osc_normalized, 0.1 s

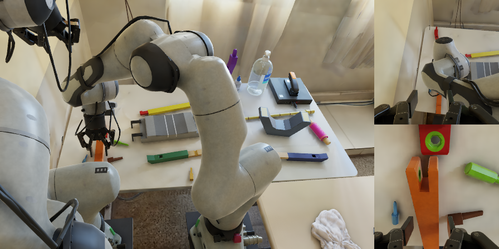R 342 210 31, -50 -2 -87, 2 -100 1, 54. L 312 223 530, 42 4 -90, 9 -100 0, 48. Camera -317 -1 922, 66 -13 -74, -12 -99 7

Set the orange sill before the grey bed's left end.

[0.000, 0.003, 0.002, 0.000, 0.000, 0.000, -0.22, 0.000, 0.000, 0.000, 0.000, 0.000, 0.000, -0.09]
